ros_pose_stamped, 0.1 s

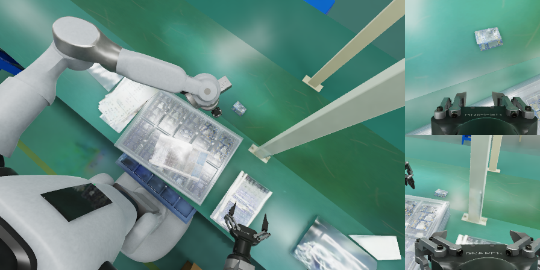R 304 -347 239, 79 20 -58, 28 -96 4, 102. L 534 -19 110, 19 -7 -98, -31 -95 1, 44. Camera 270 -165 1009, 16 13 -98, 63 -78 0
right_pose: {position: {x: 0.3043, y: -0.3469, z: 0.2394}, orientation: {x: -0.879, y: -0.132, z: -0.456, w: 0.047}}
right_gripper: {position: 0.1018}
left_pose: {position: {x: 0.5337, y: -0.0186, z: 0.1096}, orientation: {x: 0.983, y: -0.155, z: 0.098, w: 0.019}}
left_gripper: {position: 0.0439}

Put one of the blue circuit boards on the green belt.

left_pose: {position: {x: 0.5316, y: -0.0164, z: 0.1130}, orientation: {x: 0.971, y: -0.216, z: 0.097, w: 0.024}}
left_gripper: {position: 0.0427}
